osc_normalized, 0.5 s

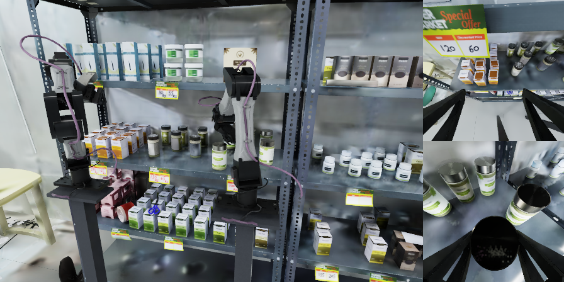R 413 -249 102, 66 -48 -58, -57 -82 2, 65. L 192 356 308, 84 1 -54, 0 -100 -2, 90. Camera -730 -366 477, 93 22 -31, 23 -97 0

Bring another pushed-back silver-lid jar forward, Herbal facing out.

[0.078, -0.004, 0.217, -0.001, -0.020, 0.335, -0.15, 0.000, 0.000, 0.000, 0.000, 0.000, 0.000, -1.00]
